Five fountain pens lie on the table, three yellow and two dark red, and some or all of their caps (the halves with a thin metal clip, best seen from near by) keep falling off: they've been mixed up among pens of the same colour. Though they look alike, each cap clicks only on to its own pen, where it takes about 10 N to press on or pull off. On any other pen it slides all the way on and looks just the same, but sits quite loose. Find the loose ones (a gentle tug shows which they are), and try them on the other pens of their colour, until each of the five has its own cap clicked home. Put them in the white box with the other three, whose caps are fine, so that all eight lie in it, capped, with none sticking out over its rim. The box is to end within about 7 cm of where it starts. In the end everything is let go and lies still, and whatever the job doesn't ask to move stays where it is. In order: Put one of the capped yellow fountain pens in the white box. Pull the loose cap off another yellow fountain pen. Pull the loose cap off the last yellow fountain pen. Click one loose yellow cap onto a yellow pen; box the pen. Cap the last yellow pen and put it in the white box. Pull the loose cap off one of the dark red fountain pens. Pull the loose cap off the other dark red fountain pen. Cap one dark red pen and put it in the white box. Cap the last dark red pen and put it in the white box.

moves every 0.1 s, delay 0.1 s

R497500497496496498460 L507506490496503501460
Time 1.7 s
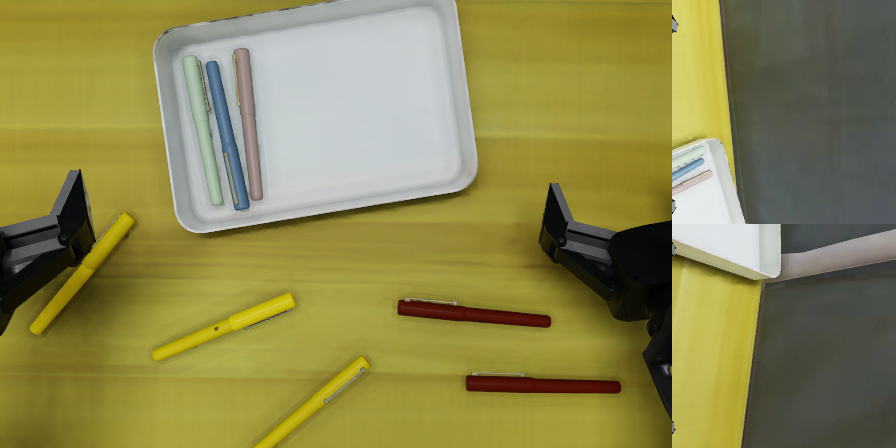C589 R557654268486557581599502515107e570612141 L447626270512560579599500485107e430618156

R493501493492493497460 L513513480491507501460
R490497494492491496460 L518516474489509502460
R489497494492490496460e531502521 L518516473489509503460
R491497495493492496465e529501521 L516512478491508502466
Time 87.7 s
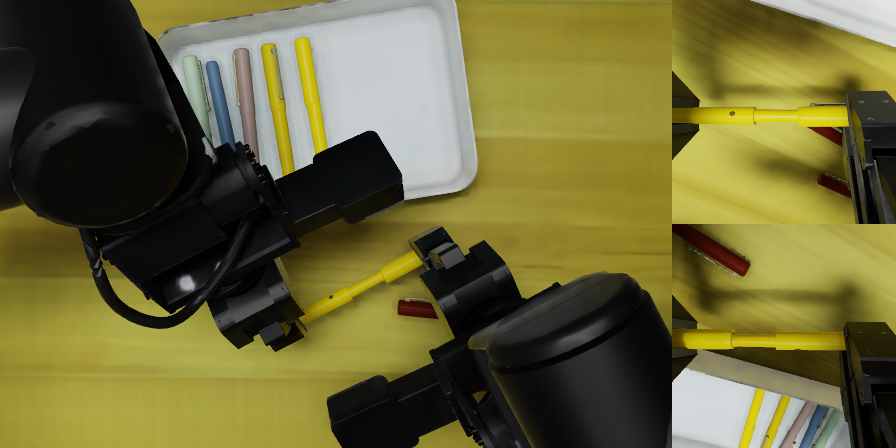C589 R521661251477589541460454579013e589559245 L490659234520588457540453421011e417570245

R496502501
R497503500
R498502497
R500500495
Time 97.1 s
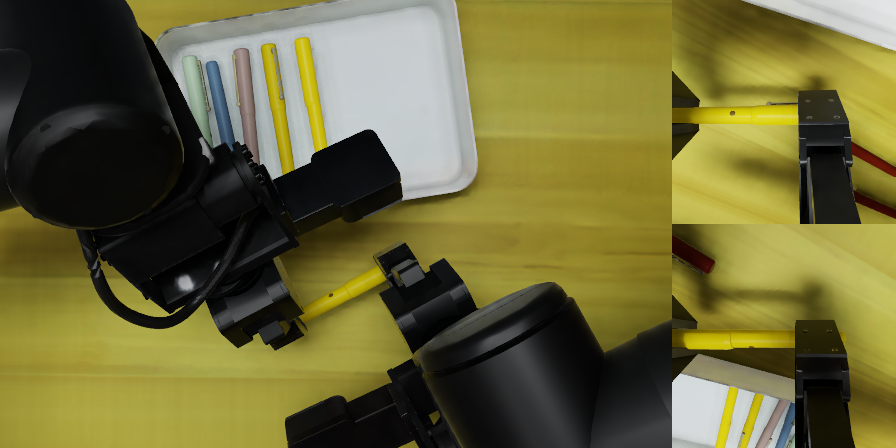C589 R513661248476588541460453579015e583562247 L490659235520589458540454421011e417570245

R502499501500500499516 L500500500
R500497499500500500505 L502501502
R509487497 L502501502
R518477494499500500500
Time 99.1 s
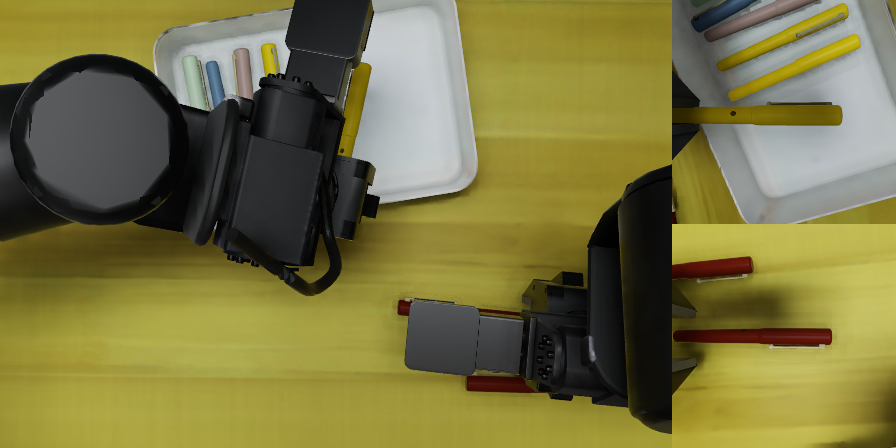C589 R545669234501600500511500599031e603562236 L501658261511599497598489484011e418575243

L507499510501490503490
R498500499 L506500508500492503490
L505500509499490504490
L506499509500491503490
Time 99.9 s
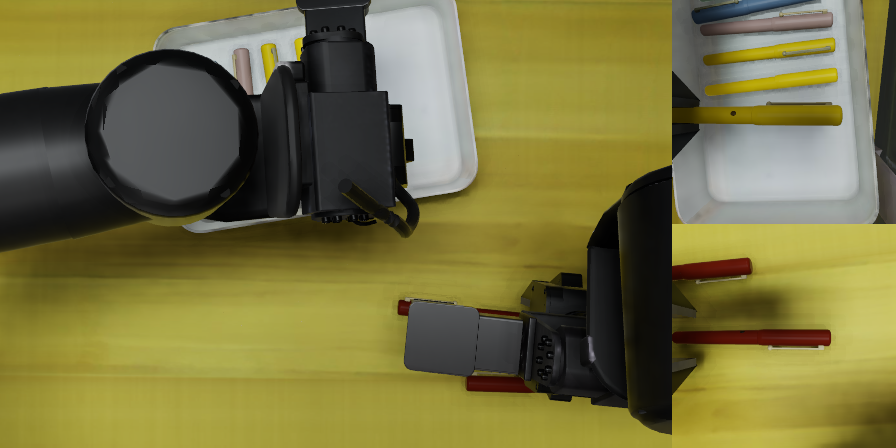C589 R545669234500600500511500599031e603562236 L505658267504600499600496506011e425577245

L502499507500494503490
L502499506500495503490
L501500504500497502490
L501500502
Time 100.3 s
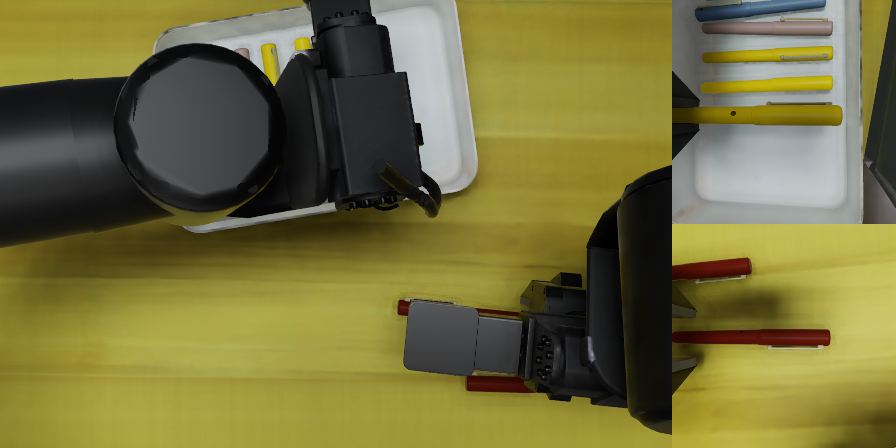C589 R545669234500600500511500599031e603562236 L506658269500600499599500514011e428575247

Le501495502
hold
hold
hold
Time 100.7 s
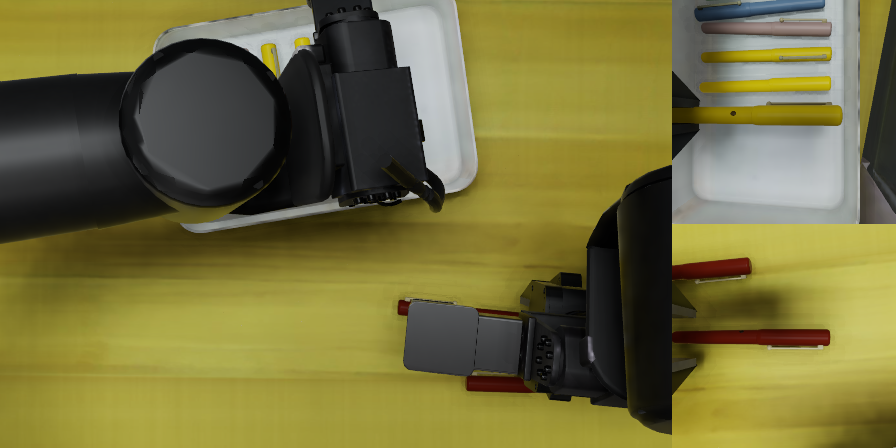C589 R545669234500600500511500599031e603563236 L506658270500600499599500514011e429575247

hold
R500509499 L501512500
R500517499 L500524500
R503520498 L498530498
R503517499 L498529498
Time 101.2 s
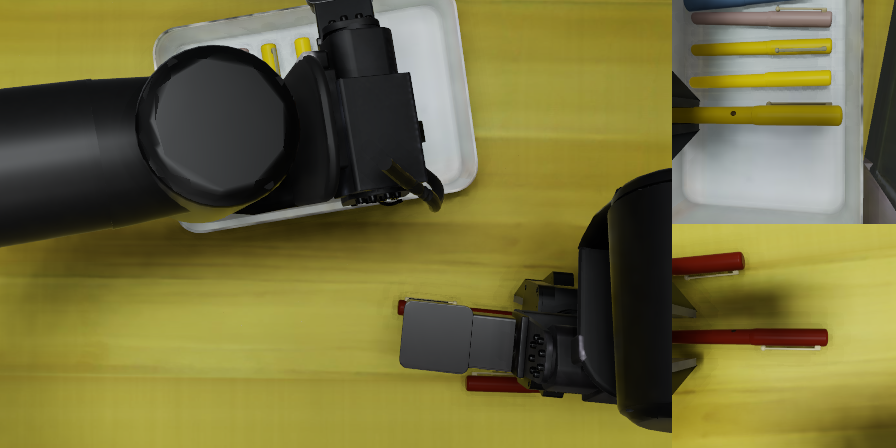C589 R544674234500600500511500599031e602564236 L506665270500600499599500514011e430577246

R503510499 L499524498
R502504499 L499521498
R502502500500500500469 L500516499
R502502501500500500469 L499512499
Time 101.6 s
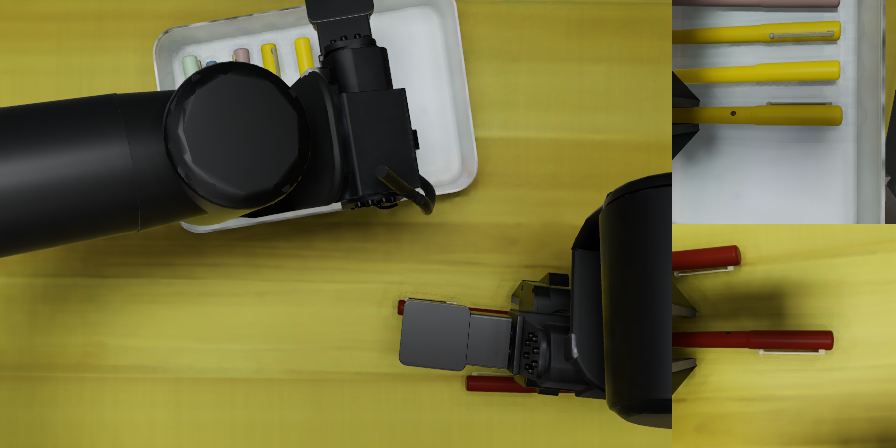C589 R544676233499600500510500599020e602566236 L506673270500600499599500514011e433581245

R502501500500500499480 L499507499
R503501500500500499489 L499504499
R503501500500500499489 L500502499500500500517
R502501500500500499489 L500501500500500500517e499504497
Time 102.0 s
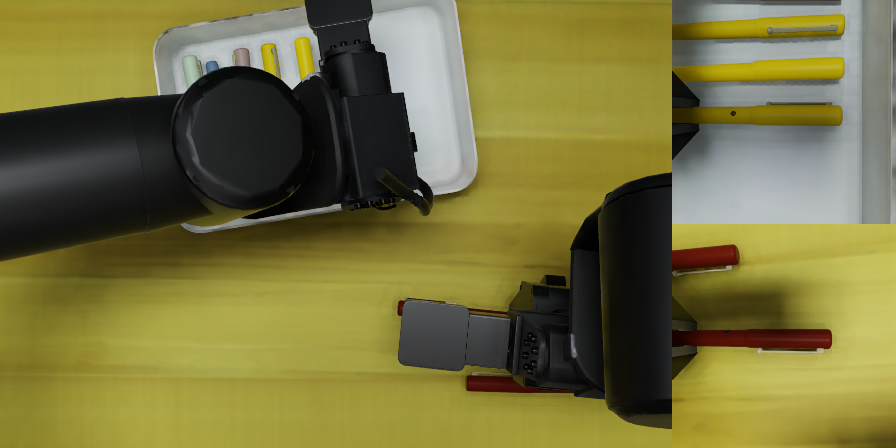C589 R544676233500600500510500599012e601566236 L506675270500600499599500514013e433582245

R502501500 L500501500500500500514
R502501500
R502501500
R502500500
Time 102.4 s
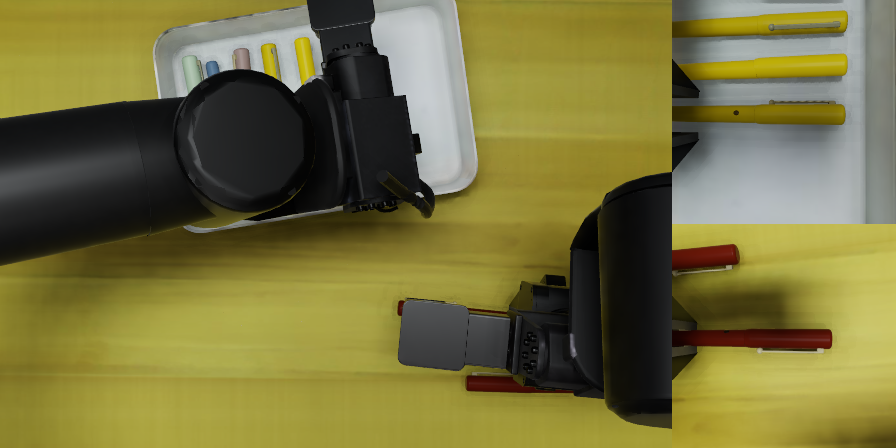C589 R544676233500600500510500599012e601566236 L506675270500600499599500514027e433582245

R502500500
R502501500
L500499500
L500484500
R502501500 L500469500
R502501500 L502476502
R502500500 L501476501501502498500
R502500500 L499470496500504498500
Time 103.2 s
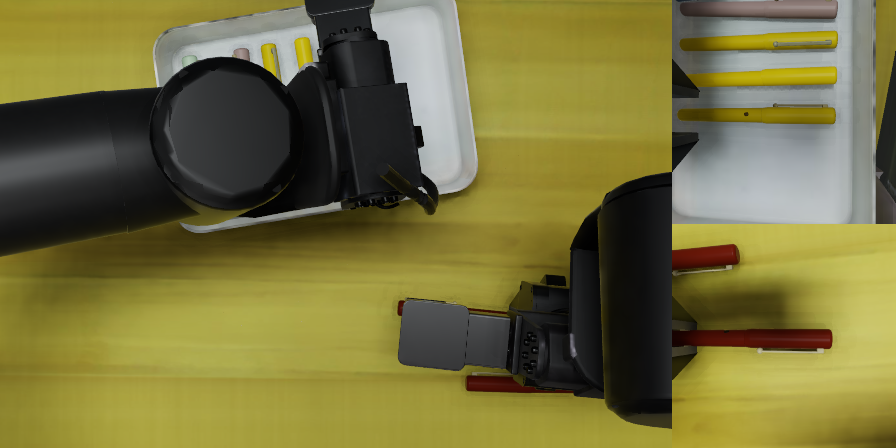C589 R544676233500600500511500599012e601566236 L506666269500600499599500513027e429578246

L499463499501504498500
L497472494501509496506
L495480488501515494506
L492490486501517494500
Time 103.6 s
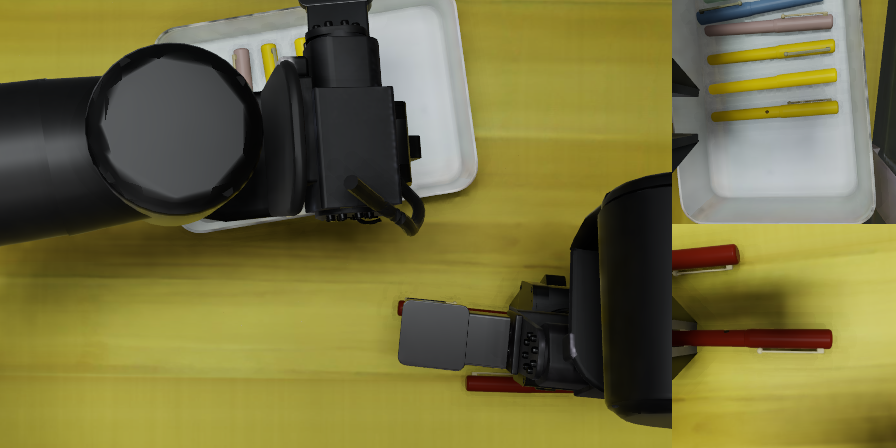C589 R544676233500600500510500599012e601566236 L504654266506600499600494500031e423574246

L492496486500517493500
L491499485499517494500
L491499486499516494500
L492499486499516494500
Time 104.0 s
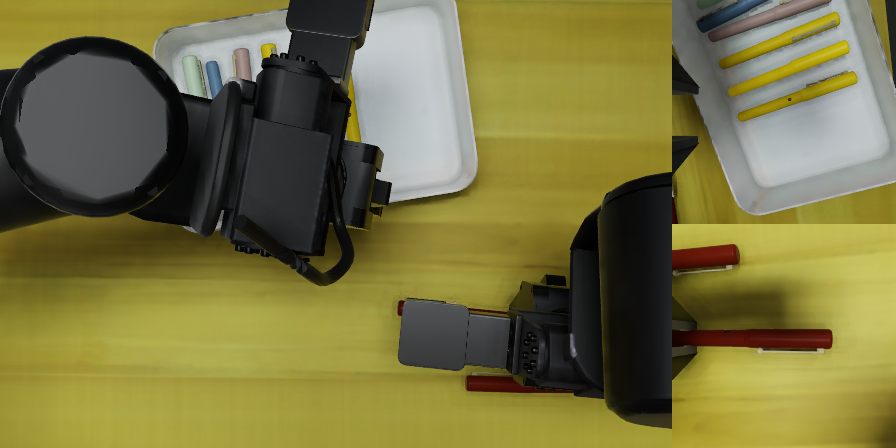C589 R544676233500600500510500599012e601566236 L502653260516599495595484475032e416570244

L491500485499517494500
L492499485498517494500
L491499485497516495500
L491500487497516495500
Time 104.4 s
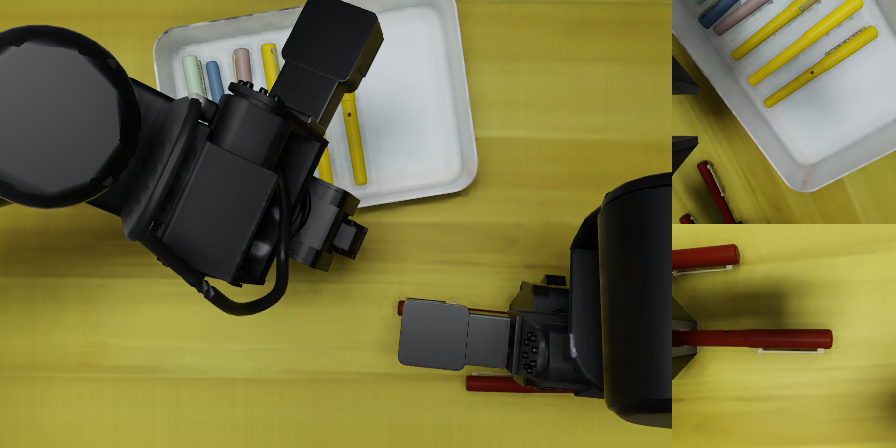C589 R544676233500600500510500599012e601566236 L499653254522597488586475455032e413569244

L491500487497517495500
L491499487497516495500
L492499487497516495500e500504498
L493498486496516495500e502506499
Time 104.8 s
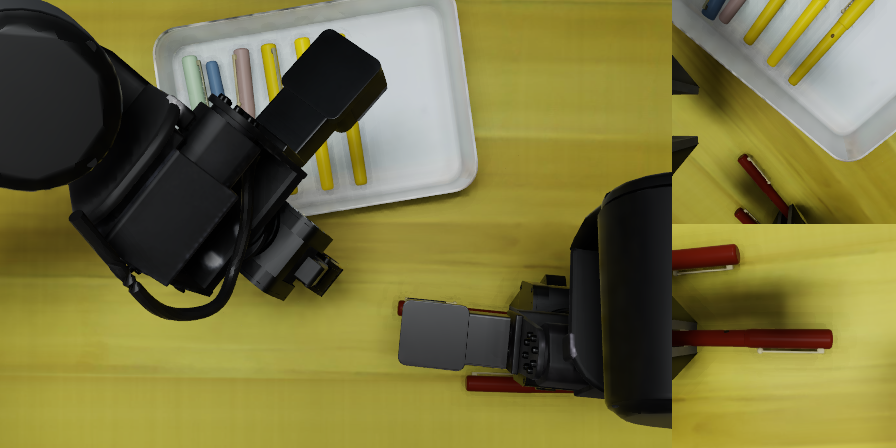C589 R544676233500600500510500599012e601566236 L494653247525594476568466435032e413568244

L495499486495515496500
L497499492497509498500
L498499493498508498500
L497499492498509497500
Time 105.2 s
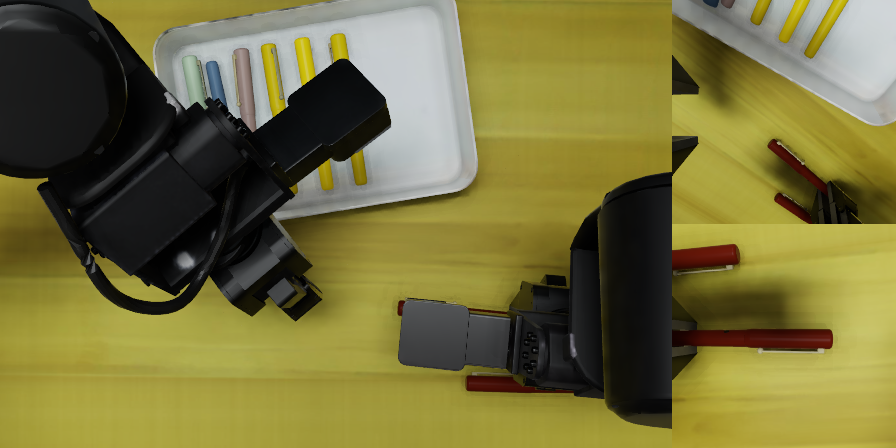C589 R544676233500600500510500599012e601566236 L492653243524592468556460428032e414569244

L498499492497508497500
L499499493498507498500
L500500496499504499500
L501499495499504499500
